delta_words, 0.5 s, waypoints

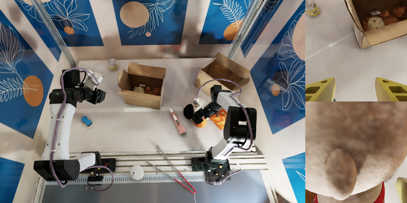R 262 947 430, -36 93 -3, 74 31 59, 85. L -265 708 459, 32 76 57, 88 -1 -48, 42. Camera 998, -1 87 50, 100 1 0

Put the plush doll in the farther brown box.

R left 8 down 7 near 3 tipleft 1 close 9 L right 0 tipaway 0 open 1
